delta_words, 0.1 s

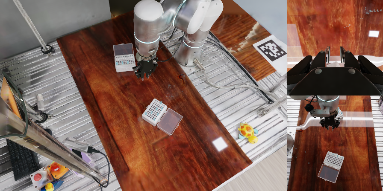R 27 878 553, 0 100 0, 89 0 45, 23. Camera 1001, 2 89 45, 100 -2 0

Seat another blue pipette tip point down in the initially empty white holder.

R right 41 near 58 ccw 9 close 1
